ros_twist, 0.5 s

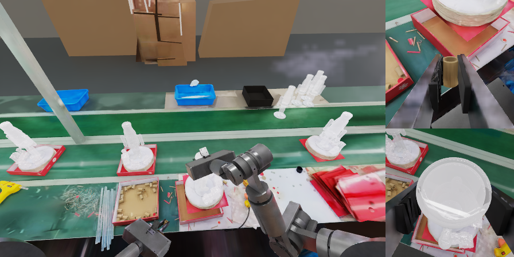R 492 -34 390, 68 23 -70, 38 -92 6, 50. L 314 123 154, 65 -43 -63, -52 -85 4, 13. Base. Camera 61 1 975, 73 0 -69, 0 -100 0

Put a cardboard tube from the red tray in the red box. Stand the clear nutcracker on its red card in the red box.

right_twist: {linear: {x: -0.043, y: 0.048, z: -0.017}, angular: {x: -0.01, y: 0.00, z: 0.01}}
right_gripper: {position: 0.008}
left_twist: {linear: {x: -0.018, y: -0.037, z: 0.007}, angular: {x: -0.01, y: -0.15, z: -0.13}}
left_gripper: {position: 0.012}
cmd_vel: {linear: {x: 0.000, y: 0.000}, angular: {z: 0.000}}
